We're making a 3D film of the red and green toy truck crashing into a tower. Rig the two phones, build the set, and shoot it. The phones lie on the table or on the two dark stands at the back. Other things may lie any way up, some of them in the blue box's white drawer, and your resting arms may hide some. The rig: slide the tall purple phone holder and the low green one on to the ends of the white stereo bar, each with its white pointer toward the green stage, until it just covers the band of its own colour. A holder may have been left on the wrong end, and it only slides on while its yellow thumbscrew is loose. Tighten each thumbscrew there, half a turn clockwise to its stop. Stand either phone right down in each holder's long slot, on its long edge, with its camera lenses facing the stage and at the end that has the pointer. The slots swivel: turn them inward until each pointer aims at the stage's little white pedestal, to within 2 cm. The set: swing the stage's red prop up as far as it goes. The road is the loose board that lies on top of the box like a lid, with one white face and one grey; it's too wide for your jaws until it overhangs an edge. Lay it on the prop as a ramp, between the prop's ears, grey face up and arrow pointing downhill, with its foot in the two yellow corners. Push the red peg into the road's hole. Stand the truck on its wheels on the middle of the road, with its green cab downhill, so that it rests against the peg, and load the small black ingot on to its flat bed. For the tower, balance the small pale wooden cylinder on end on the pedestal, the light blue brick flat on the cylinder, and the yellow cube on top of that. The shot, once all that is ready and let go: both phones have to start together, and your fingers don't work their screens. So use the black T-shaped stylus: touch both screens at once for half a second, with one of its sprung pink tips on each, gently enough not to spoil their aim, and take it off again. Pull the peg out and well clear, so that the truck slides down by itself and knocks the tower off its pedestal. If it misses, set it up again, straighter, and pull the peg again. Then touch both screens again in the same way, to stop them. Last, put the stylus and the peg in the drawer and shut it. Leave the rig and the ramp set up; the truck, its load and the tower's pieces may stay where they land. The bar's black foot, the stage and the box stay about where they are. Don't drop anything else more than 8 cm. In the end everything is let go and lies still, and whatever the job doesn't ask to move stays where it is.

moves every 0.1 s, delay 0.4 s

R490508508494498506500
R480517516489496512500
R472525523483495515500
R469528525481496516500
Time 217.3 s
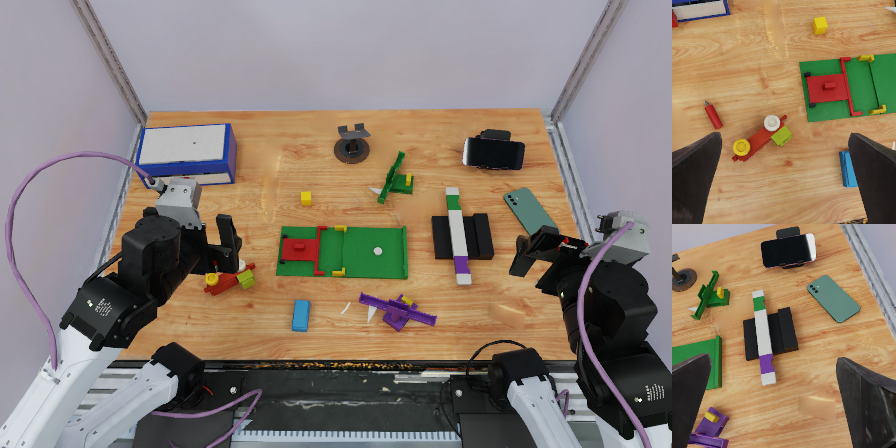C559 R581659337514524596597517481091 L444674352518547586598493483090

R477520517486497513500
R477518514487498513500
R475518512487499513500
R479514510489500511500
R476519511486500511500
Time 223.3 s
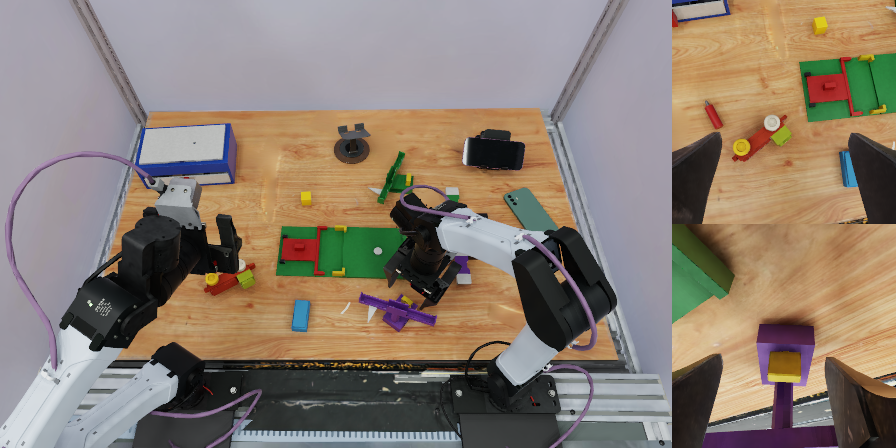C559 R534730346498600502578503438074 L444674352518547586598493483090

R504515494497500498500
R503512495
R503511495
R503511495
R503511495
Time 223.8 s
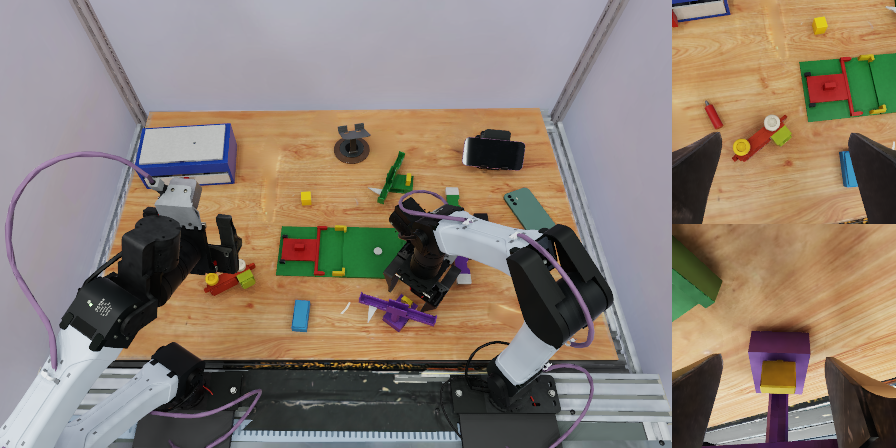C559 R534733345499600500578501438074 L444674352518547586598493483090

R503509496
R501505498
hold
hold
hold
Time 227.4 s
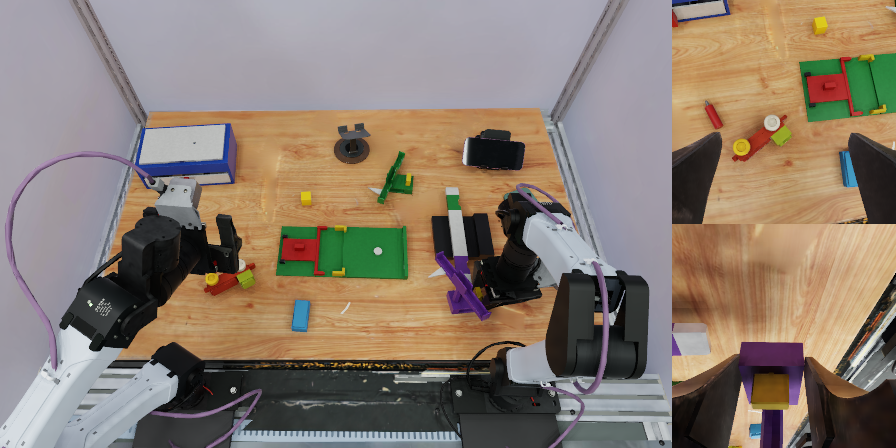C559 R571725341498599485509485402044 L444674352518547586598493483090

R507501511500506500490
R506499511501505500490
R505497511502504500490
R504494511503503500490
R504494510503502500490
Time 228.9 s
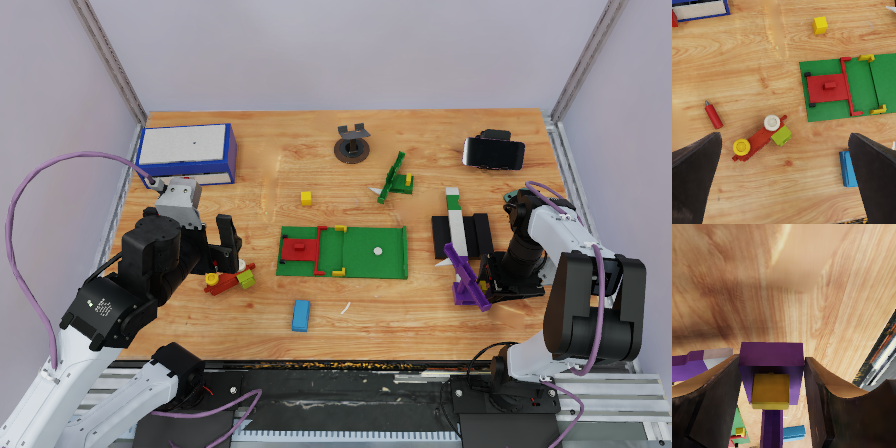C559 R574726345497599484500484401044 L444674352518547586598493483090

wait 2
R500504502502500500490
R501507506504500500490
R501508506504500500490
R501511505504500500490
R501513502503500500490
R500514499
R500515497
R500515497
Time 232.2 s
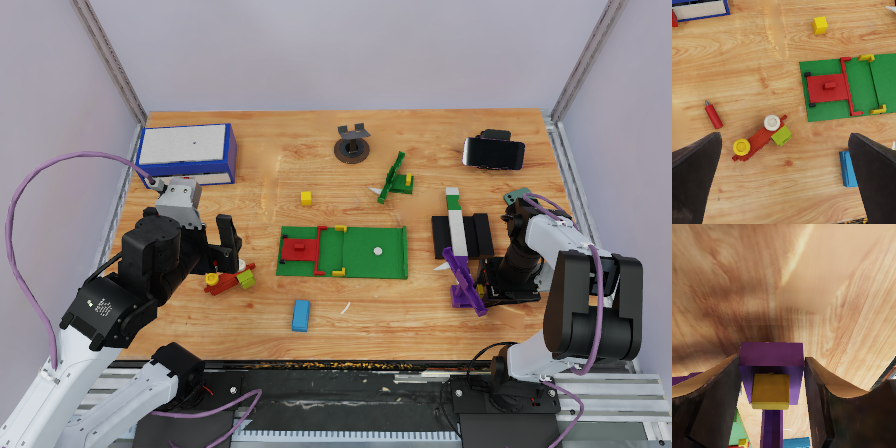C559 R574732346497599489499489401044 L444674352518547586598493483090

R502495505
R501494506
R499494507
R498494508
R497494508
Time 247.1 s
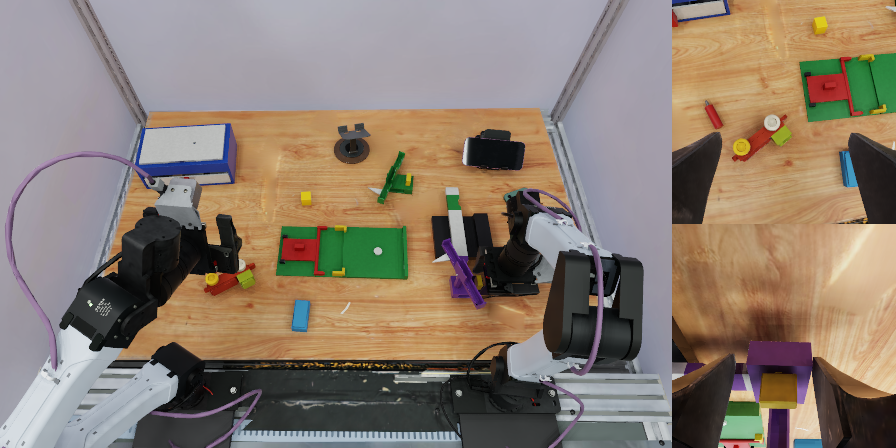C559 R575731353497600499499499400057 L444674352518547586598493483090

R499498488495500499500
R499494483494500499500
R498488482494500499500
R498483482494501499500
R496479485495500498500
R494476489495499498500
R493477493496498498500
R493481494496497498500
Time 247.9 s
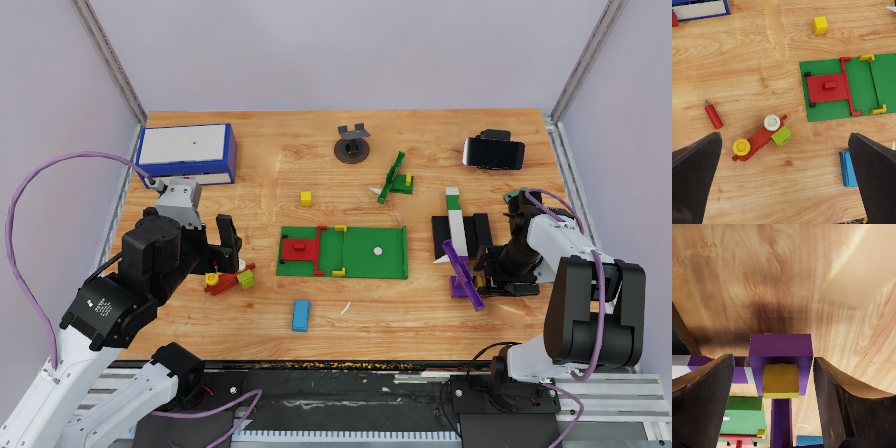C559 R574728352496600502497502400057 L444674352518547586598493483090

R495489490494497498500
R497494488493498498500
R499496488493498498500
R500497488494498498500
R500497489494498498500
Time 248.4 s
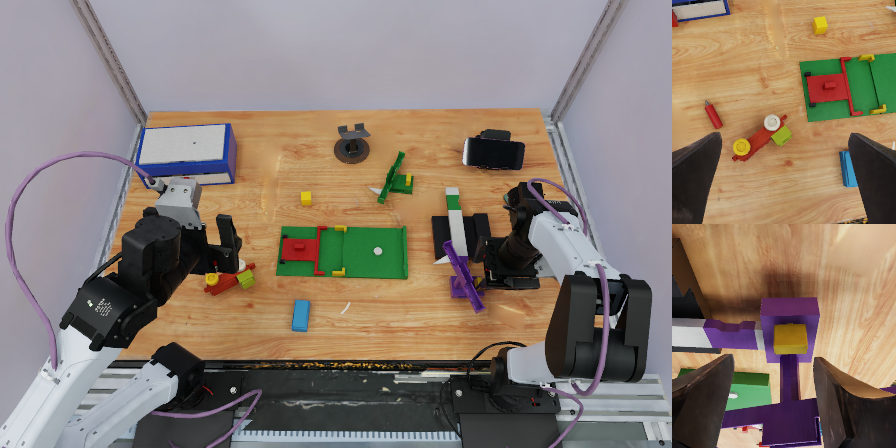C559 R572722354497600505497505400057 L444674352518547586598493483090

R501497489494498498500
R501498490495498498500
R502499491495498498500
R502501493496499498500
R502501496498499498500
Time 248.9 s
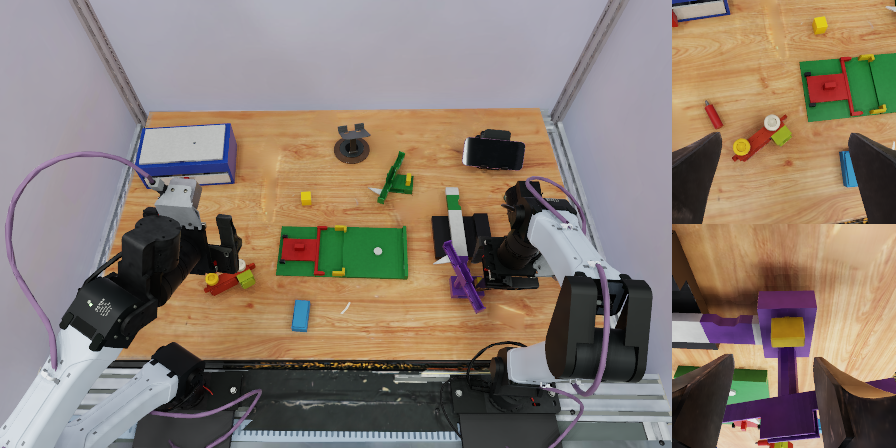C559 R571721353496600503498503400057 L444674352518548586598493483090

R502502498
R502502500
hold
hold
hold
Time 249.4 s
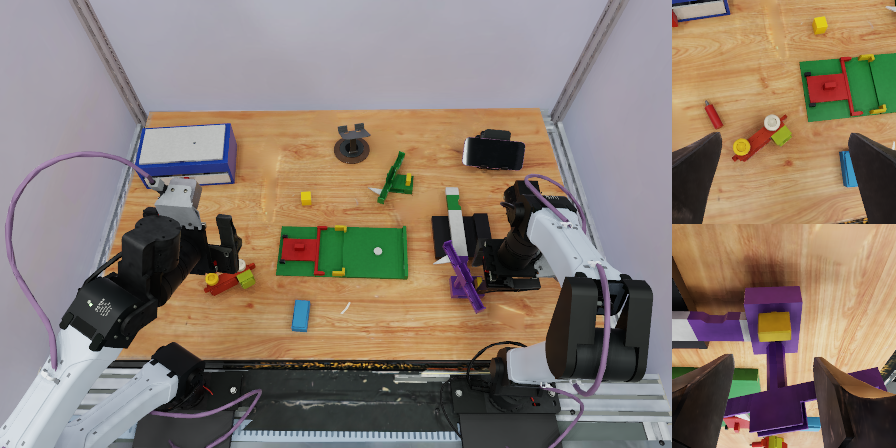C559 R571720351498600499498499400057 L444674352518548586598493483090

R498502502501497506488
R496503504502495513488
R498506505502497514491
R499508504502499513500
R498508504503499510500
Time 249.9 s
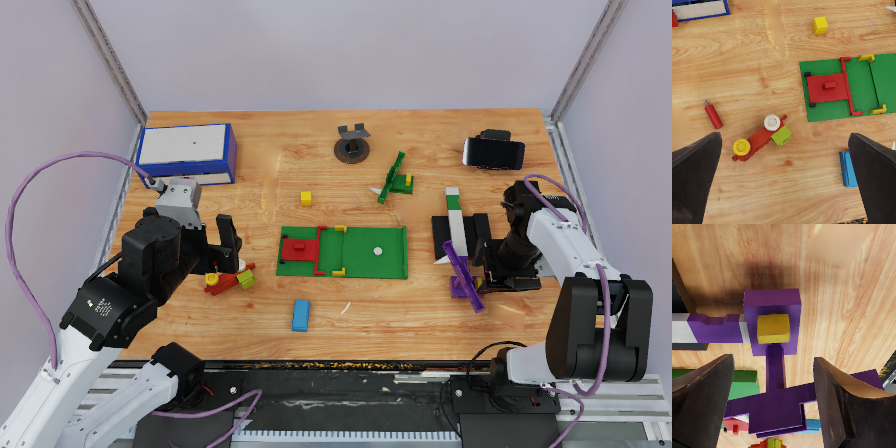C559 R571720351497600499500499400051 L444674352518548586598493483090

R496509501502499508500
R496511499500500506500
R496512498500500505500
R496511497499501504500
R496510497499501504500
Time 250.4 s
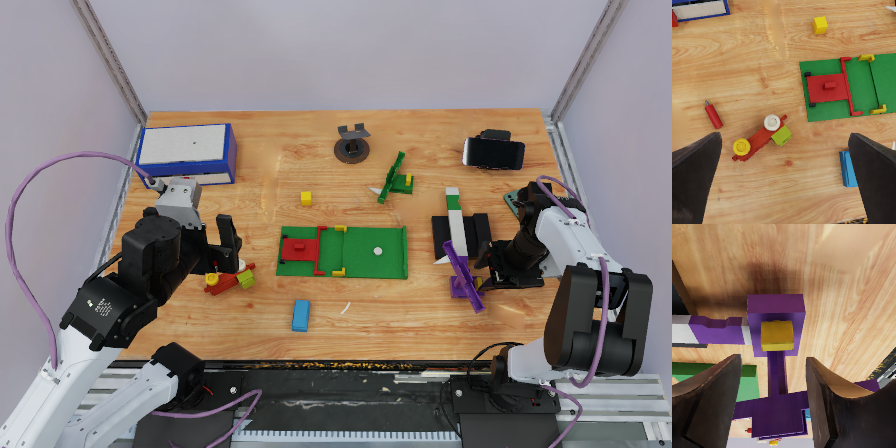C559 R573722352489599500502500400046 L444674352518548586598493483090

R497508498500502504500
R497507498500502504500
R497505498500502504500
R497504499500502504500
R497504499500501503500
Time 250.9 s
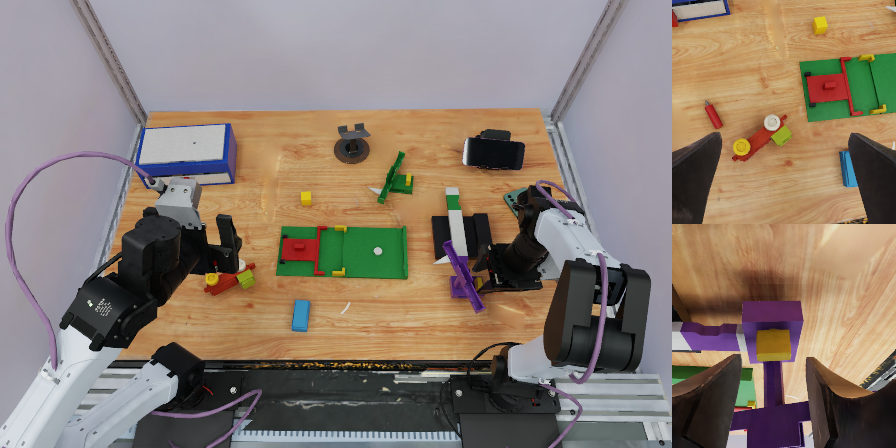C559 R572724351487599498503499400046 L444674352518548586598493483090

R497504499500501503500
R498504499500501503500
R498502500
R499501500
hold
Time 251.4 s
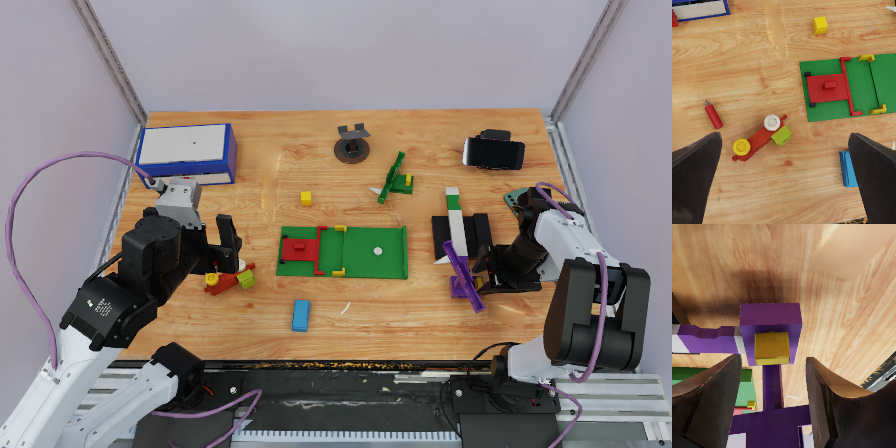C559 R572725351486599498503499400046 L444674352518548586598493483090

hold
R500500499500500500471
R500500499500500500471
R500500500500500500479
R500500500500500499493
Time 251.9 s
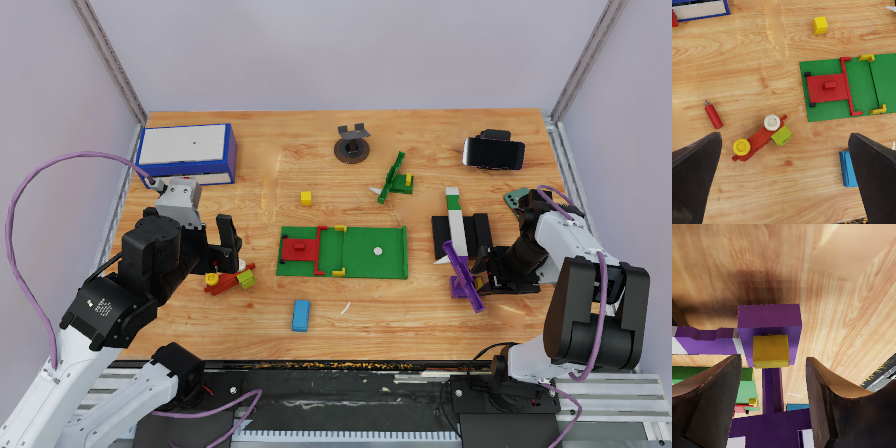C559 R572726351484599499502499400046 L444674352518548586598493483090

R500500499500500499493
R500500500500500499493
R501500500503483500490
R501500500505466500490
R501499500508451500490
R501499501509442499490
R501499501510437499490
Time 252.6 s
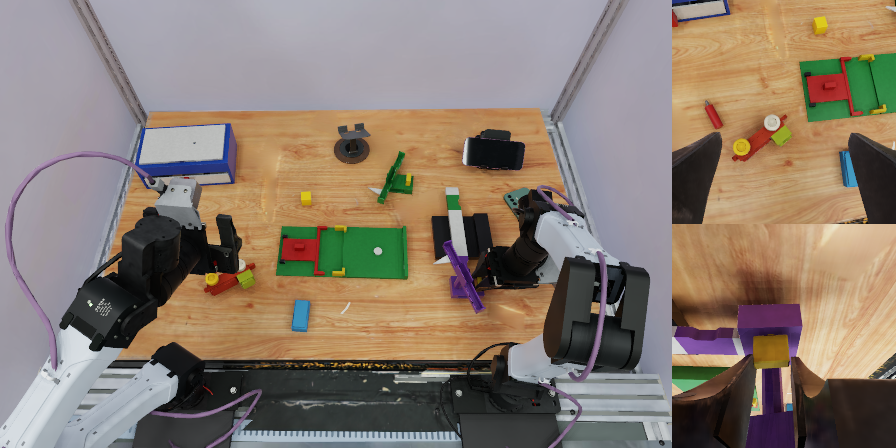C559 R572726351484599499504499400024 L444674352518548586598493483090

R501499501511435498490
R501499502511433499490
R501499501511432499490
R501499501508449499490
R501499501505467500490
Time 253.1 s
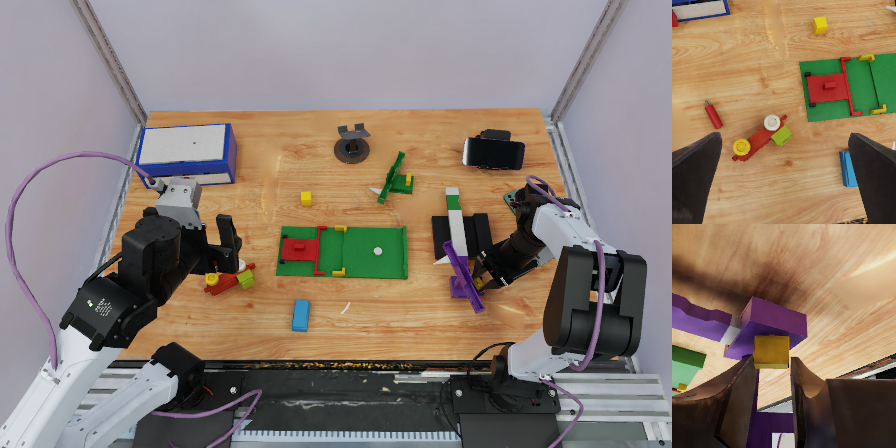C559 R571726350484599498564509424024 L444674352518548586598493483090

R501499501503482500490
R501499502502489501490
R501499502501492500490
R500499501501493500490
R500499501500494500490
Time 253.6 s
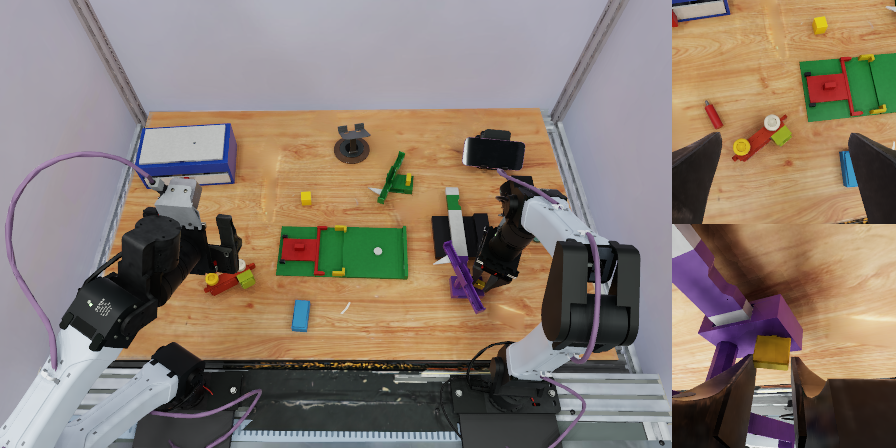C559 R571726349485599499591513461025 L444674352518548586598493483090

R500499501500495500490
R500499501500495500514
R500499502500495500508
R500499502500495500506
R500498503
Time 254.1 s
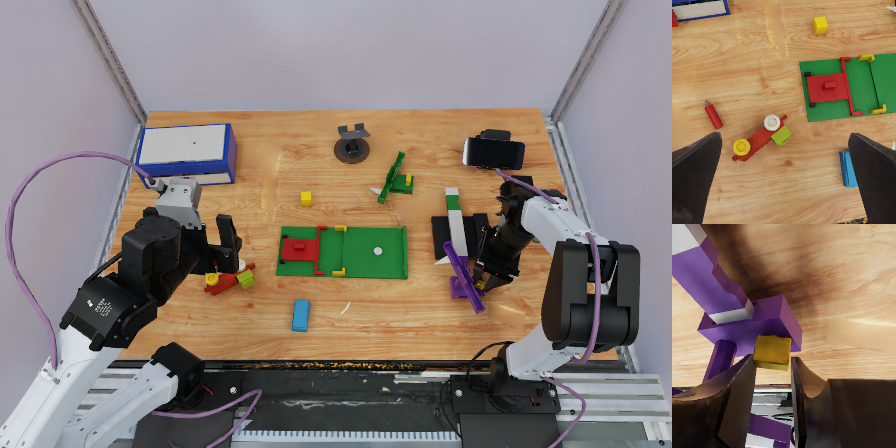C559 R571726349485599499592513463025 L444674352518548586598493483090

R499497504
R499496504
R499497503
R499490499
R499483495498500500500
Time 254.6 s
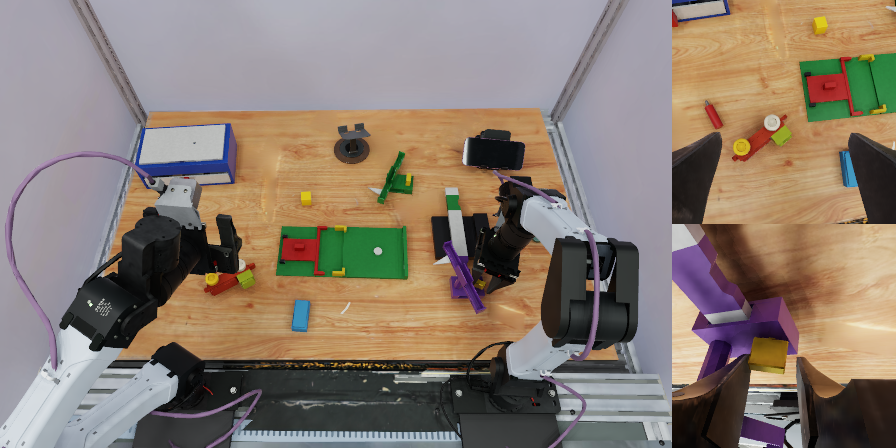C559 R572726349485599498593513467033 L444674352518548586598493483090

R500480497500500500500
R500480501
R500486500
R500491499
R500495498
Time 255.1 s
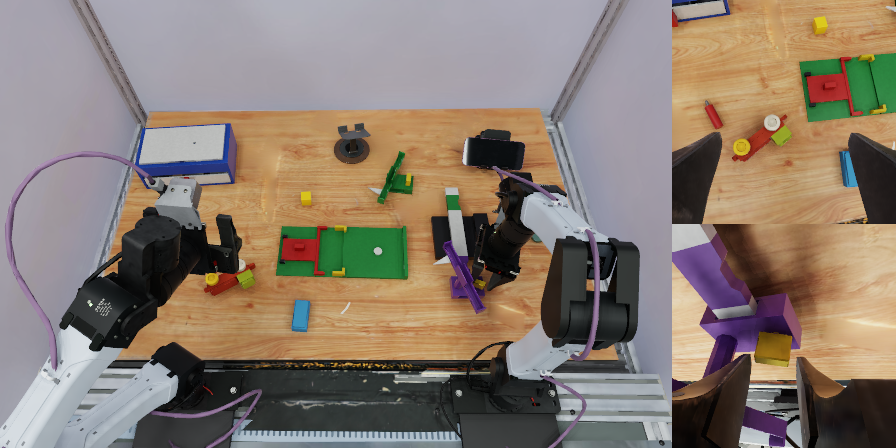C559 R572723350485599497594513468033 L444674352518548586598493483090

R500496498
R500496499500518500500
R500496499497537500500
R500496499494553500500
R501499497491563501500
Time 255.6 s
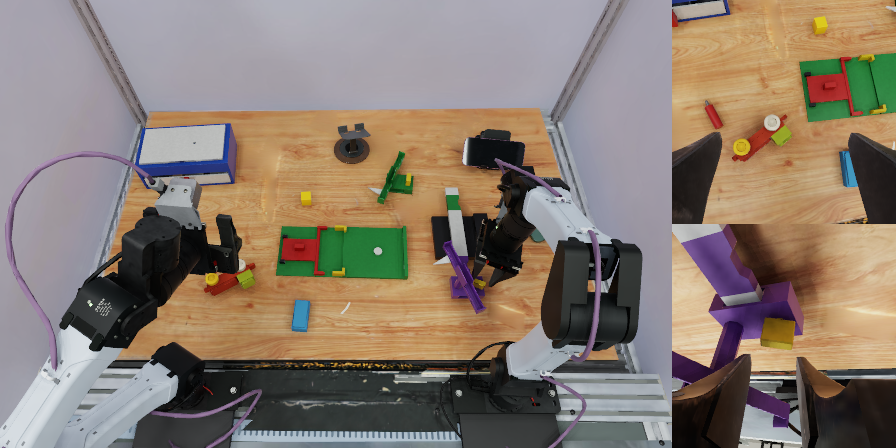C559 R571721350485599497594513467033 L444674352518548586598493483090

R500502495488568501500
R499504494487570502500
R499503495487571502500
R499503495487572501500
R500503496487572501500
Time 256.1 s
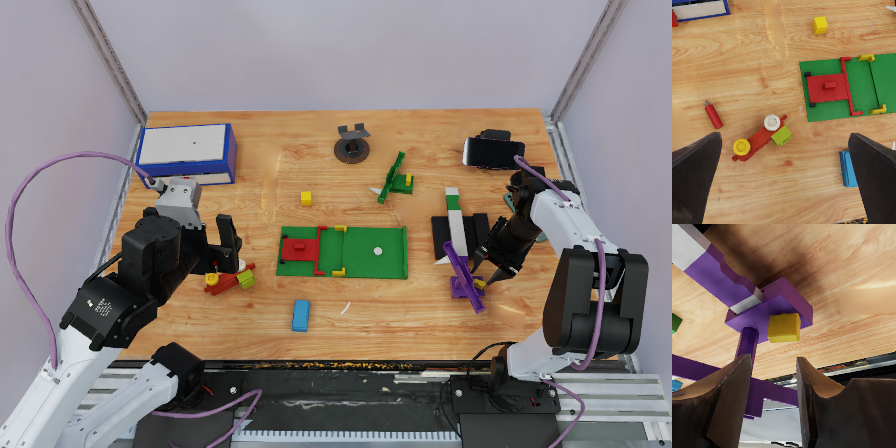C559 R572719352485599501567511426033 L444674352518548586598493483090

R500504496487572502500
R502509498491553501500
R503513499494535501500
R504515500497519500500
R503516499498512500500
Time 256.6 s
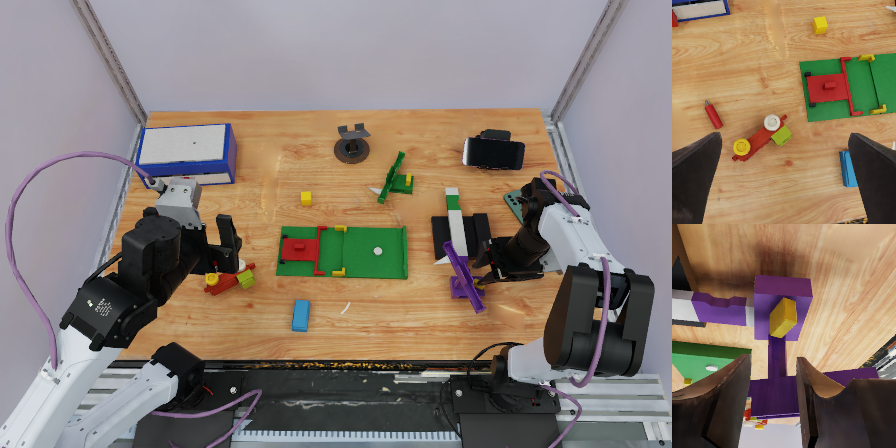C559 R571719352484599502488500401033 L444674352518548586598493483090

R503516499498508500500
R503516497498506501500
R503514497498505501500
R502515495497504501500
R502515493496504501500
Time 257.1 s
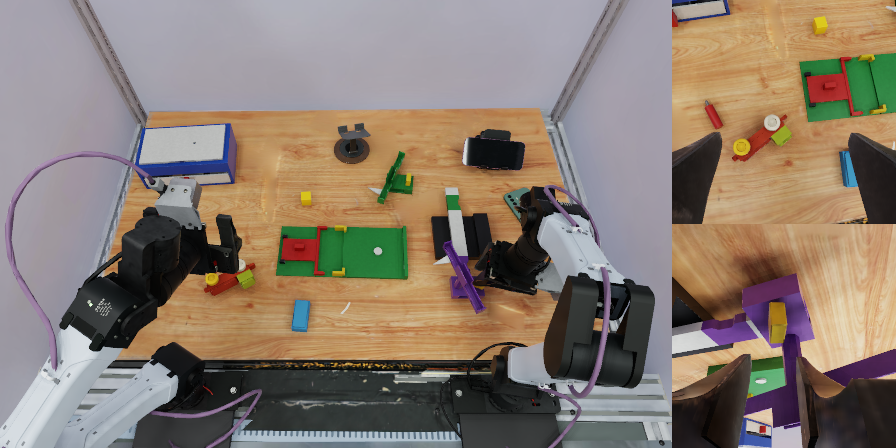C559 R571721352484599501469496405033 L444674352518548586598493483090

R502514494496504500500
R502512494497504500500
R502510495497504500500
R502510495498504501500
R502509495498504501500
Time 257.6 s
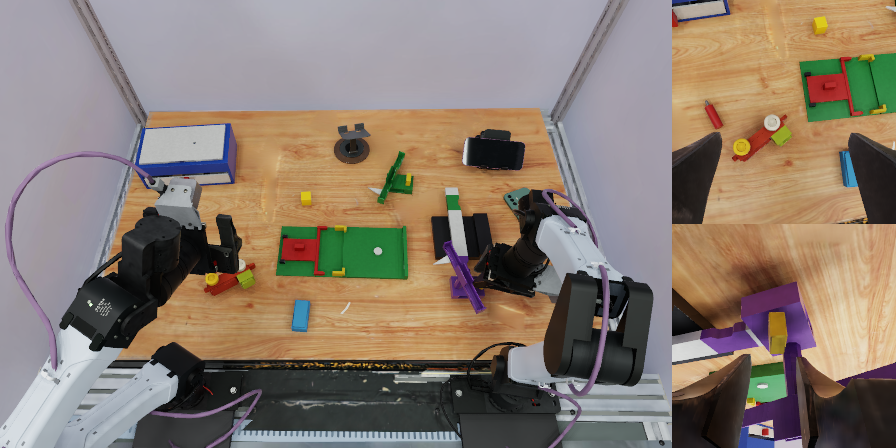C559 R571723352484599500469495405033 L444674352518548586598493483090

R502509495498504501500
R502507497498504500500
R502504499
R501502500
hold
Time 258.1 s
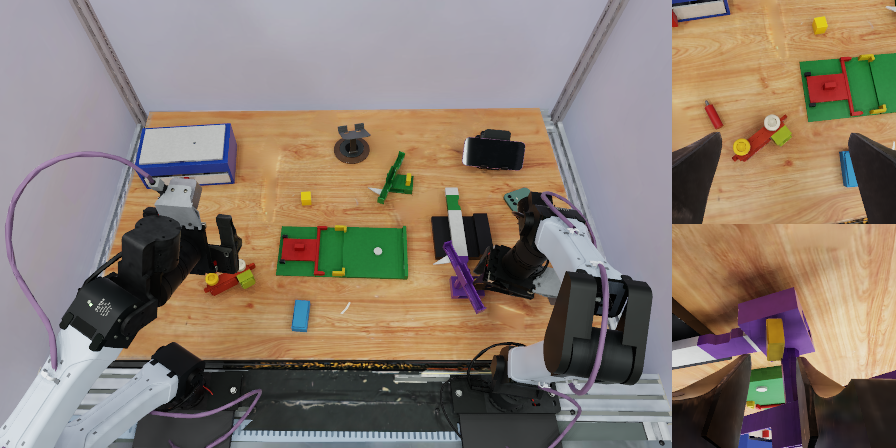C559 R572725351484599500468495405033 L444674352518548586598493483090

hold
hold
R500501499499499500474
R500501499499499500474
R500500499500499500483
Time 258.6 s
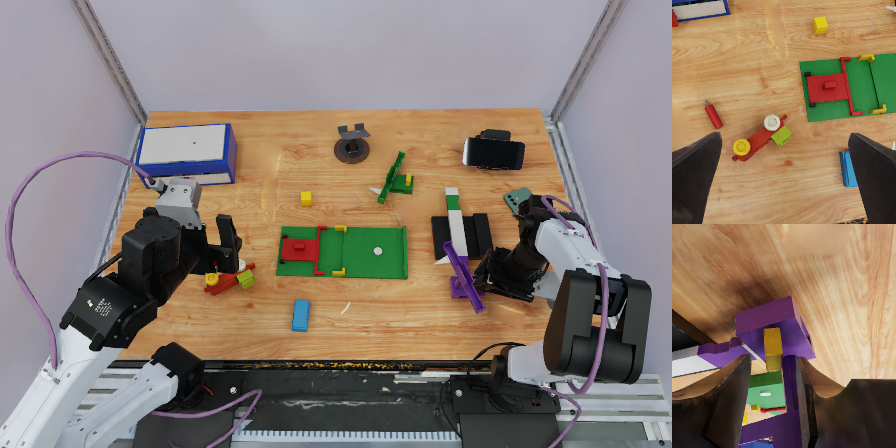C559 R572726351484599500465494406033 L444674352518548586598493483090

R500500499500499500495
R499500499500499500495
R499500499500499500495
R500500499503480500490
R500500499506461500490
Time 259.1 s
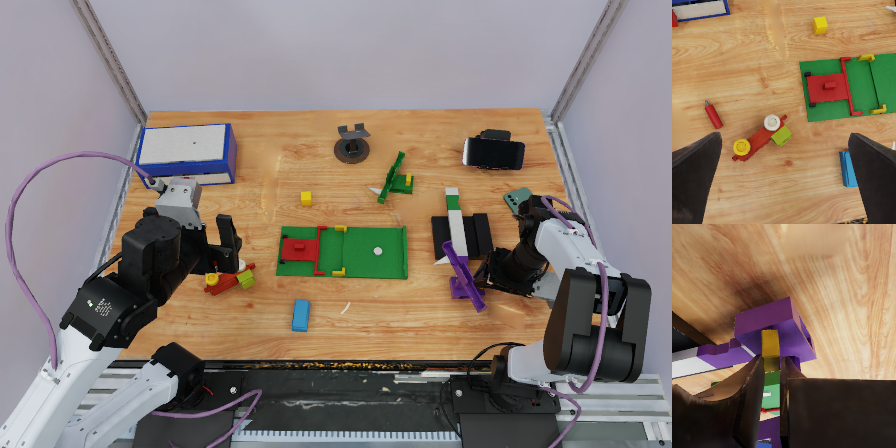C559 R572726351484599500465494407012 L444674352518548586598493483090

R500499500509444500490
R500499500510434500490
R500499500511430500490
R501499501512428499490
R501499501513426499490
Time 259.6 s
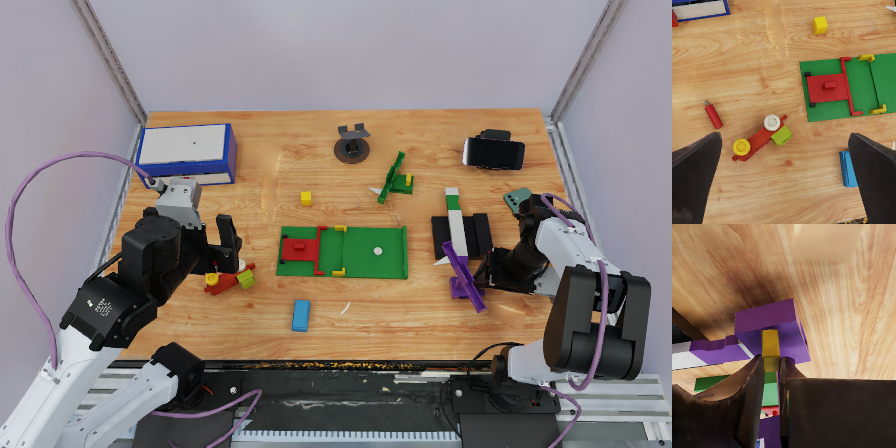C559 R571726351483599499496498400012 L444674352518548586598493483090

R501499501514425499490
R501499502513425499490
R501499502513424499490
R502499502511434499490
R501499502510445500490
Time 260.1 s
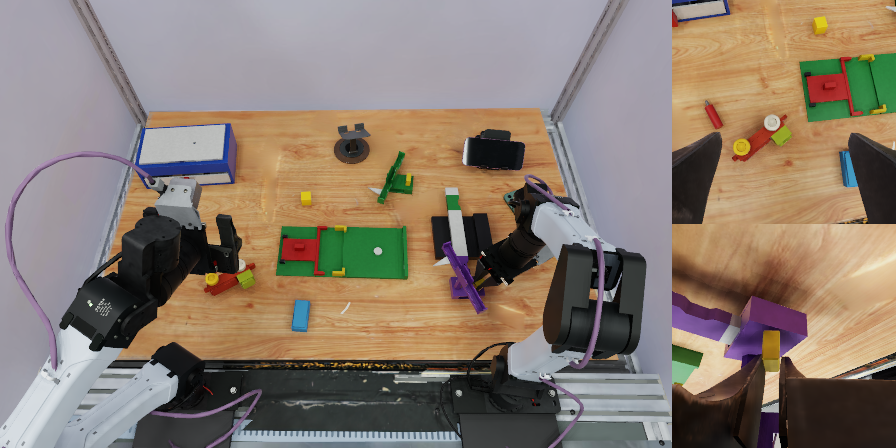C559 R571726350483599497562508422011 L444674352518548586598493483090

R501499502508454501490
R501499502507459501490
R500499502505470501490
R500499503504479500490
R500499503503487500490
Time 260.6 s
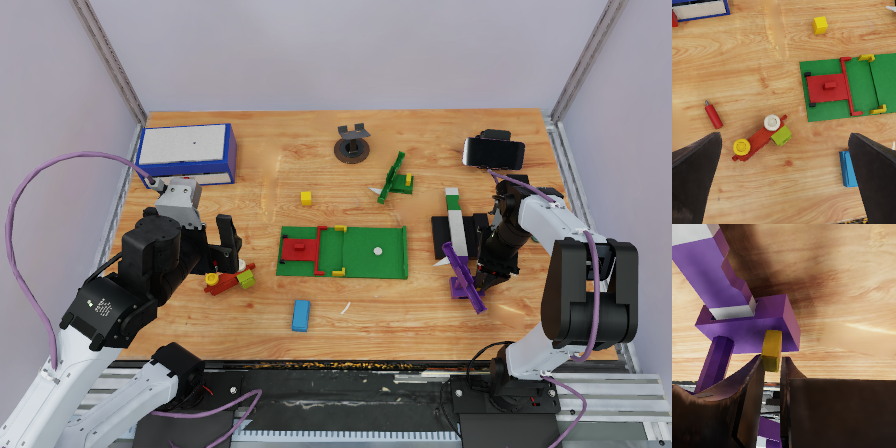C559 R571726349486599498598514483012 L444674352518548586598493483090

R500499503502491500490
R500499502502494500490
R500499502502494500490
R500499502502495500490
R500499502502495500490
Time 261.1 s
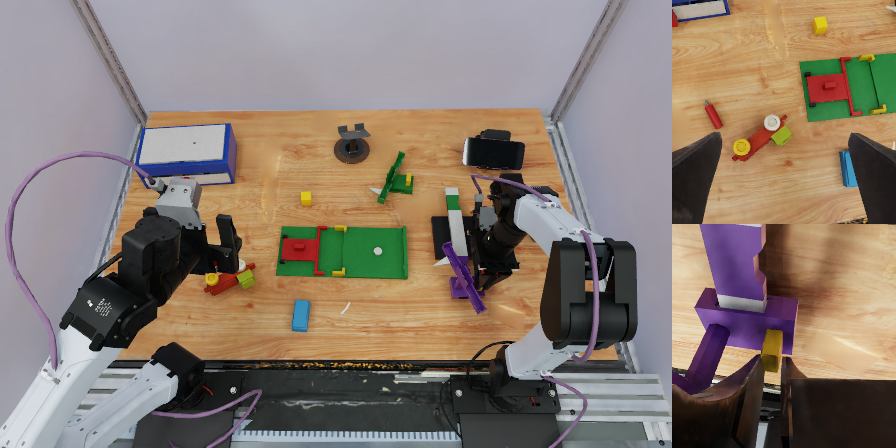C559 R572726349485599498599515504012 L444674352518548586598493483090

R500499502501497500490
R500499502501499500490
R500499502501498500514
R500499502501498500514
R500499502501498500513
R499499502
R499499502
R500499502
R500499502
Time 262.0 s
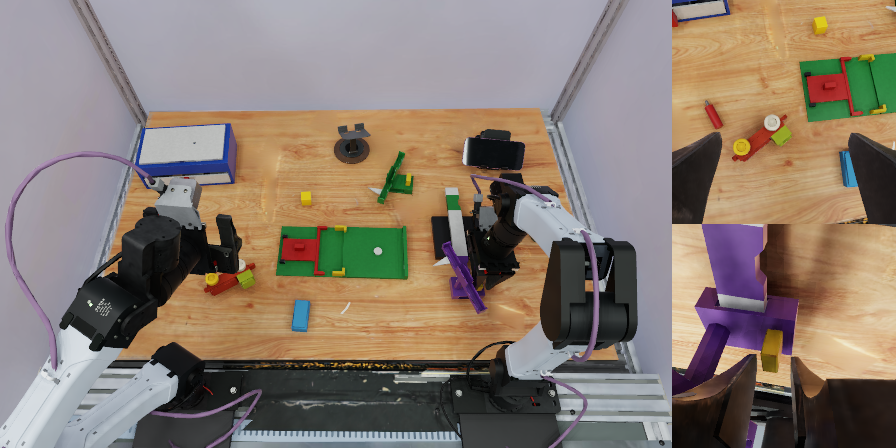C559 R572726349485599498599515505025 L444674352518548586598493483090

R499495499499499500500
R499490496
R499486498
R499481501
R500480506503499500500
R500481507504499500500
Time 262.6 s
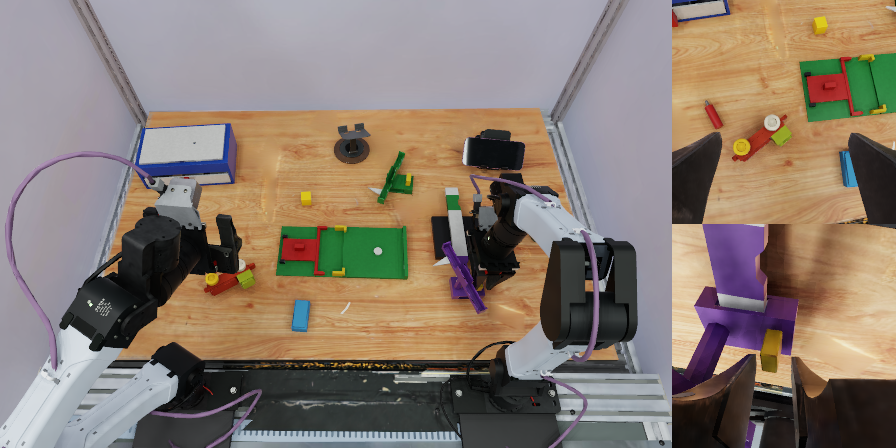C559 R572726348485599497599515506025 L444674352518548586598493483090

R500485505504499500500
R499487504503500500500
R499488504501519500500
R499489504497537500500
R499490504495554500500
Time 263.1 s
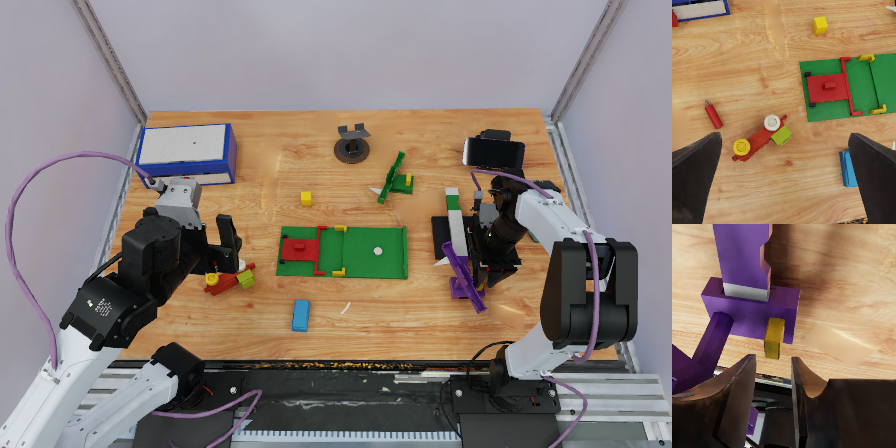C559 R572723349485599496599515507025 L444674352518548586598493483090

R500490504493564500500
R498491503492568500500
R497492502491570500500
R496494499490570500500
R496495498489571501500
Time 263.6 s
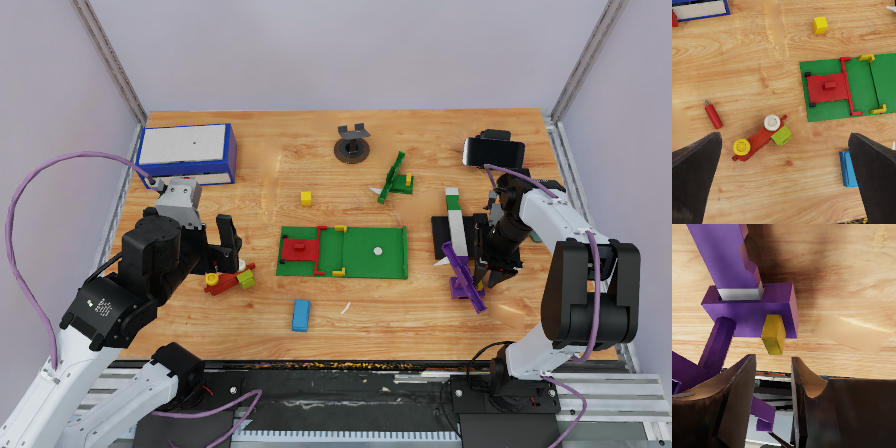C559 R572722350485599497592513463025 L444674352518548586598493483090

R497495498489571501500
R498495499489572501500
R501497499492554497534
R505499499495536493534
R508501499497521490524
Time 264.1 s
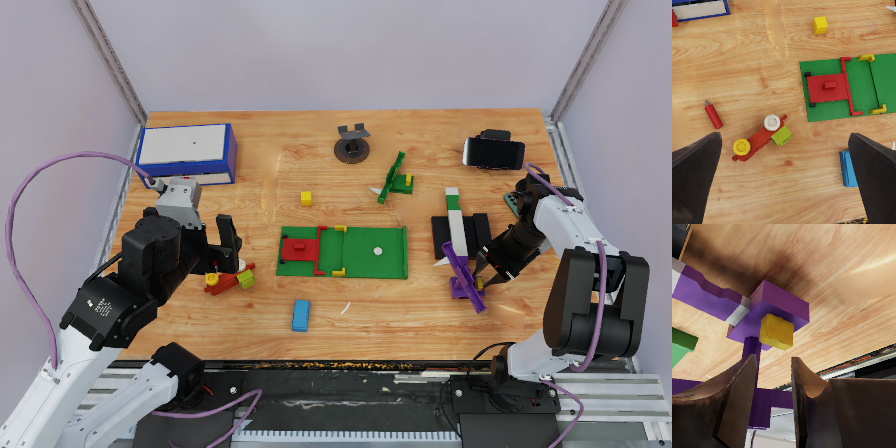C559 R572721351484599499538506408025 L444674352518548586598493483090

R511503498497513488500
R508502497498508490500
R506502497499504490500
R504501497500502491500
R503500497500501493500
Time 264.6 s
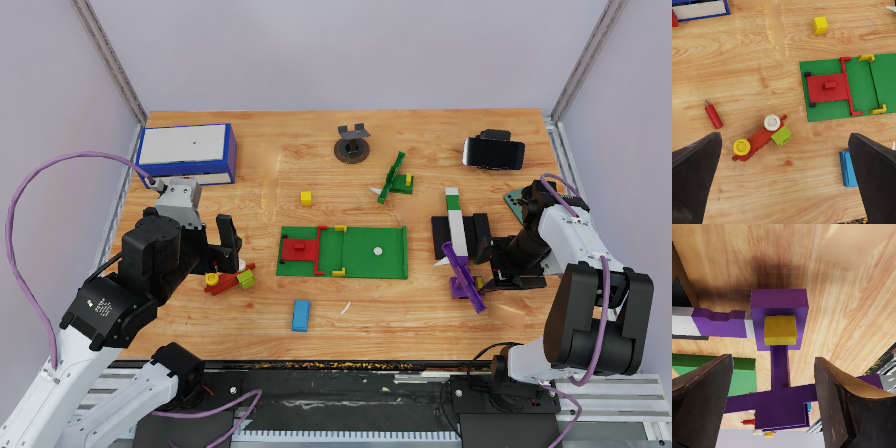C559 R573721352489599500503500400059 L444674352518548586598493483090

R503500497500502495500
R504499498501503496500
R503499498501503496500
R503499498501502497500
R502499498501502497500
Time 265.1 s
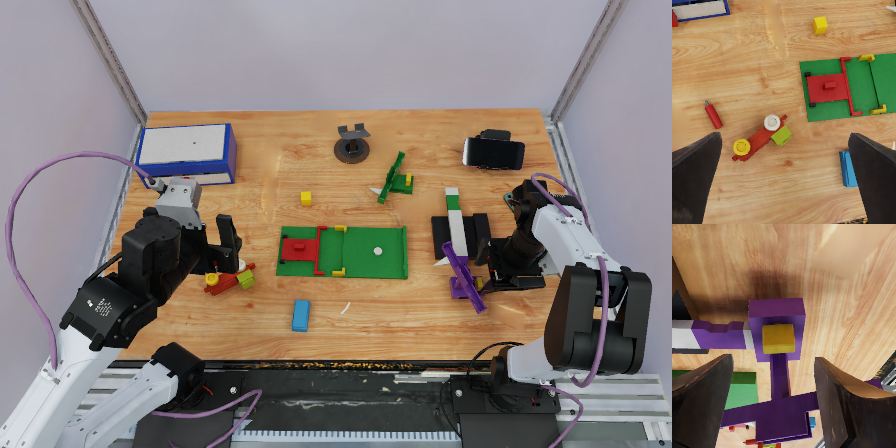C559 R574722352496600498502499400059 L444674352518548586598493483090

hold
hold
hold
hold
hold
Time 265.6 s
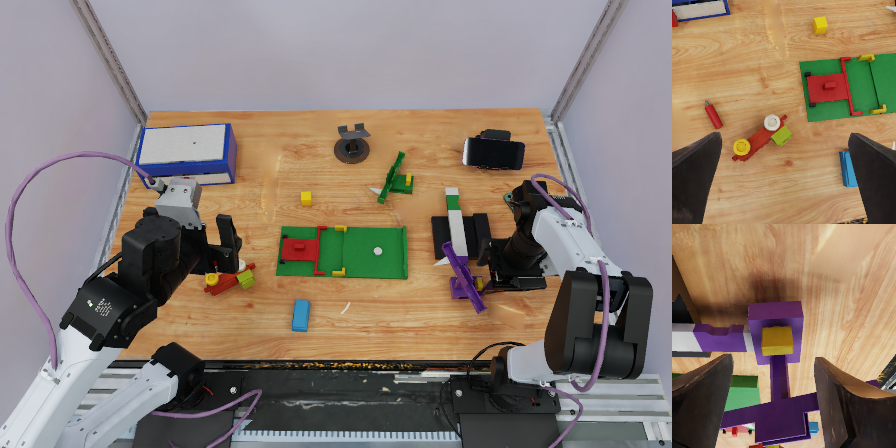C559 R575721351499600500500500400059 L444674352518548586598493483090

R500507504
R501514508502499500500
R501514508
R500517506500499500500
R500516504
R500517502498499501500
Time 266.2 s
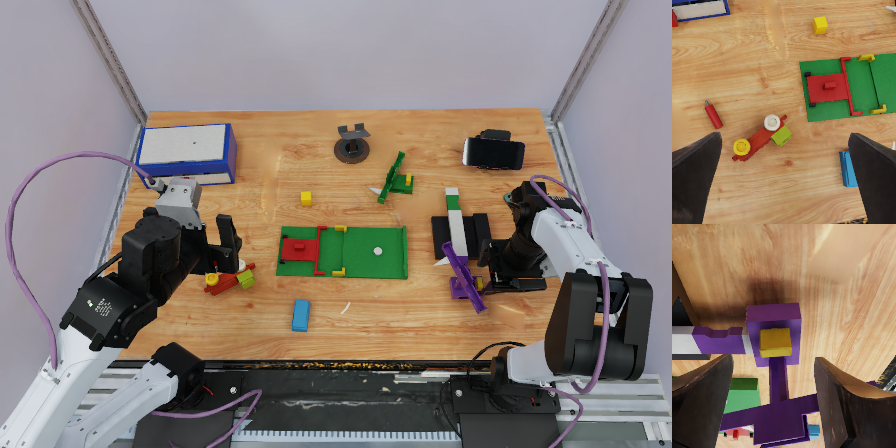C559 R575723351499600500499500400059 L444674352518548586598493483090

R500514502
R500512502
R500511502
R500512500498500501500
R500510500
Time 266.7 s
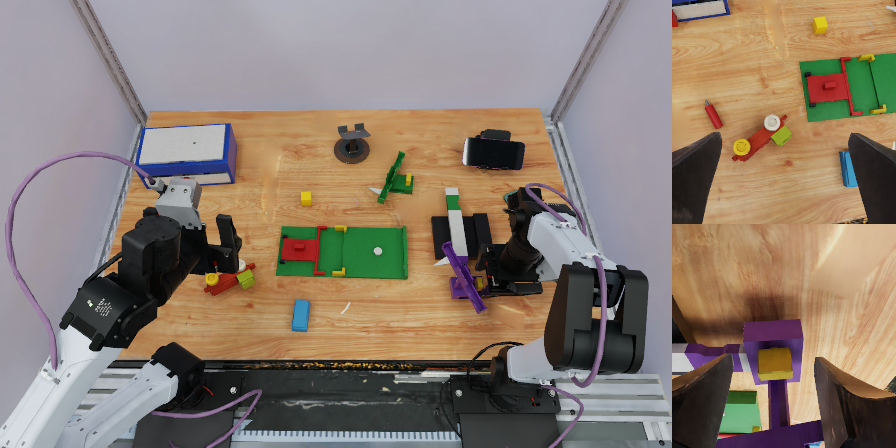C559 R575727351499600498499498400059 L444674352518548586598493483090

R500510500
R500509498498500501500
R500508499
R500506500
R500505501
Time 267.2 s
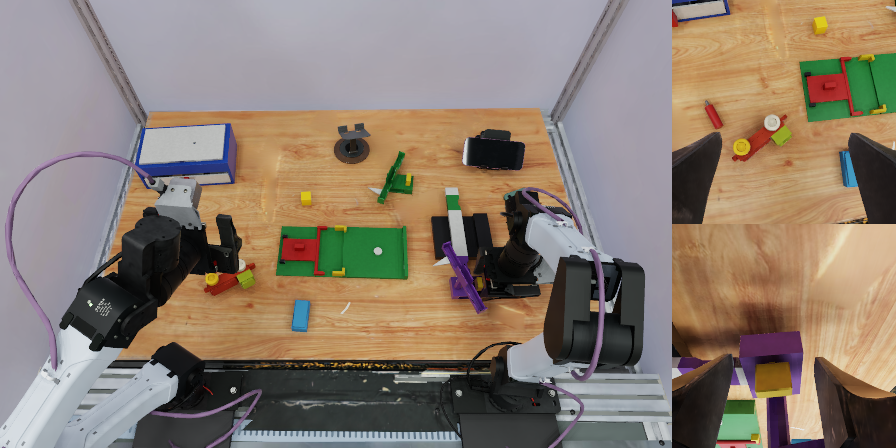C559 R575730351499600497499497400059 L444674352518548586598493483090

R500504501
R500504500
R500504500
R500503500
hold
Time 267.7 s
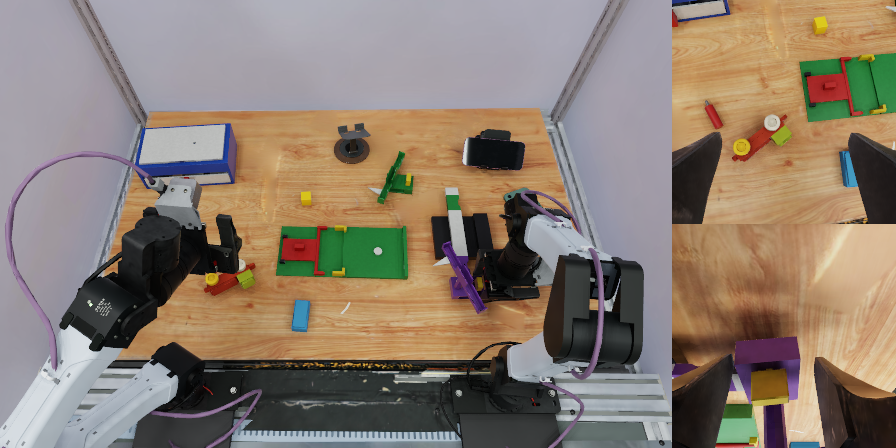C559 R574731350499600497499497400059 L444674352518548586598493483090

hold
R500500501500500500460
R500500500500500500460
R499500500500499500460
R500500500500500500460
R500500500500500500460
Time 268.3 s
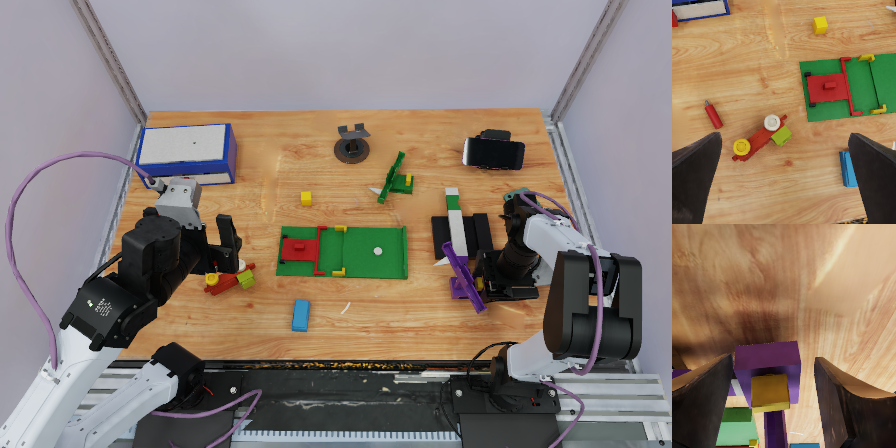C559 R574732351499600496499496400046 L444674352518548586598493483090

R500500500500500500460
R500500503501500500490
R500500506502500500490
R500499508503500500490
R500499509504500500490
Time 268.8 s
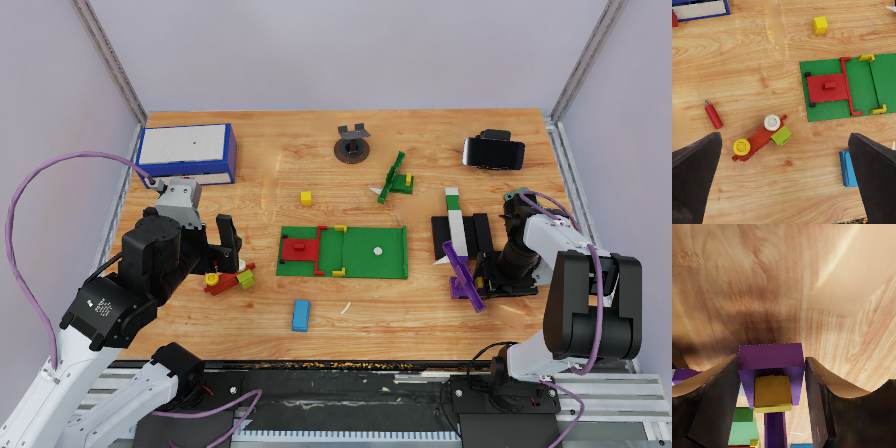C559 R574732351499600497499497400045 L444674352518548586598493483090

R500499511504500500490
R500499512505500500490
R500499512505500500490
R500499512505500500490
R500499512505500500490
R500499511505500500490
R500499510504500500490
R500499510504500500490
R500499509504500500490
R500499509504500500490
R500499509504500500490
R500499509504500500490
R500499509504500500490
R500499509504500500490
R500500509504500500490
R500499509504500500490
R500499506502500500490
R500498504
R500498505
R500497506
R500498506
R500499506
R500499506
R501499506
R501498507
R501498508503500500490
R501498508503500500490
R500498508503500500490
R500498508503500500490
R500498508503500500490
R500498508503500500490
R500498508503500500490
R500498508503500500490
R500498508503500500490
R500498508503500500490
R500498508503500500490
R500497505502500500490
R500496503500500500490
R500495503
R500495504
R500494505
R500494506501500500490
R500494507
R500495508503500500490
R500495509503500500490
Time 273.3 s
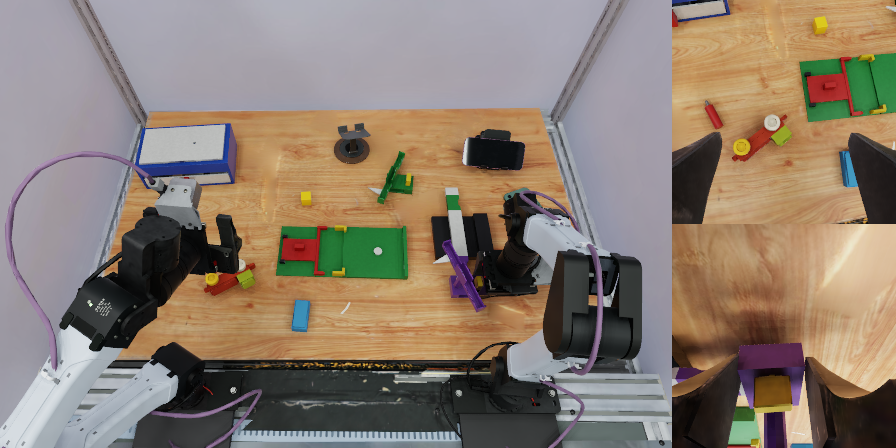C559 R574732352499600497500497400045 L444674352518548586598493483090

R500496509503500500490
R500496509503500500490
R500496508503500500490
R500496508503500500490
R500496508503500500490
R500496508503500500490
R500496508503500500490
R500496508503500500490
R500496507503500500490
R500496506
R500497506
R500497506
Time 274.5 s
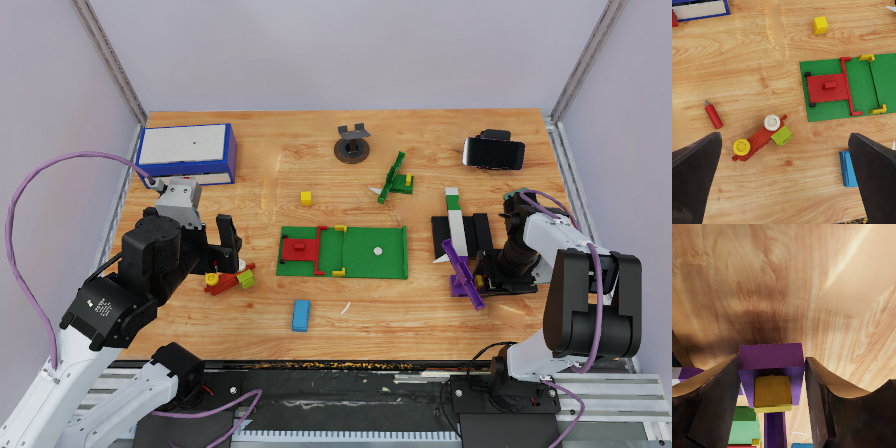C559 R574732352499600497500497400045 L444674352518548586598493483090

R500497504
R500498503
R500499501501500500490
R500500500
R500500499
hold
R500500499501500500514
R500500499501500500509
R500500499501500500509
R500502492
R499503486495500500500
R499504484494500500500
R499504487494500500500
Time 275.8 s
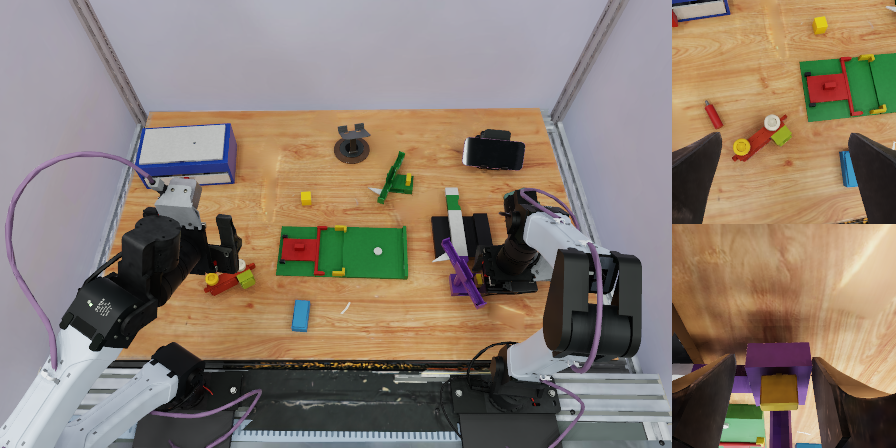C559 R575731356499600503500503400054 L444674352518548586598493483090

R499504489494500500500
R500504492494500500500
R500504495494500500500
R500504497495500500500
R500504500495500500500
R500503501495500500500
R500502502496500500500
R500502501496500500500
R500502500497500500500
